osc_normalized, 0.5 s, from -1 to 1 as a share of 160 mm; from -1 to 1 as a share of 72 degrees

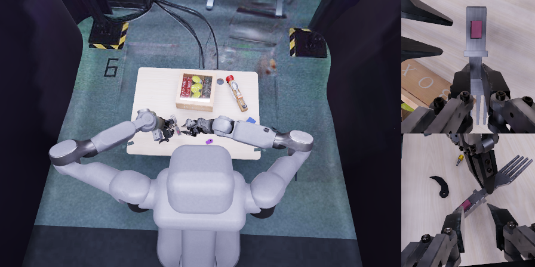R 385 119 103, 15 71 -69, 99 -11 9, 28. L 412 160 86, 26 -37 -89, -24 87 -43, 13. Camera -40 0 1374, 30 1 -95, 4 -100 0

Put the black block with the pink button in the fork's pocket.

[0.000, 0.000, 0.003, -0.114, -0.571, 0.564, 0.33, -0.008, 0.003, 0.011, 0.011, -0.016, -0.021, 1.00]
